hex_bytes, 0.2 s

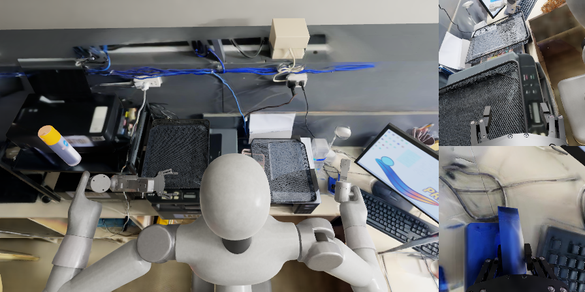R 595 1228 534, 38 81 45, 92 -27 -29, 28. L -192 888 404, 85 48 21, -2 42 -91, 70. Camera 1277, -2 84 54, 100 2 0

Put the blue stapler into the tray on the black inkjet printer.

8088467F08008017ECFFF800800800800800800011
